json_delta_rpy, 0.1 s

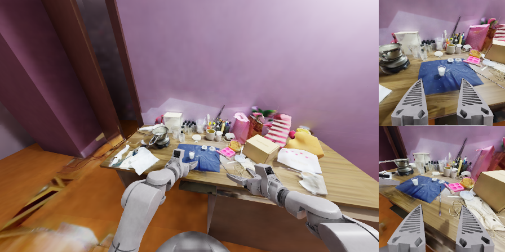R 448 -252 77, 81 25 -53, 29 -96 0, 119. L 520 39 97, 81 -26 -53, -31 -95 0, 119. Base. Camera 43 24 615, 87 0 -50, 0 -100 0

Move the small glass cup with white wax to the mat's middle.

{"base": {"forward": 1.6, "left": 0.2, "turn_left": 0.0}}
